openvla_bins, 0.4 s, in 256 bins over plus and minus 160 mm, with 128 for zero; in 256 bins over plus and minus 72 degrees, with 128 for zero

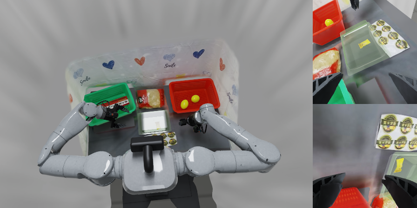R 190 126 1163, -36 30 88, -92 5 -39, 66. L -194 93 1119, 72 25 65, -20 97 -15, 78. Camera 1195, -2 -46 -89

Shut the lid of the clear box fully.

done
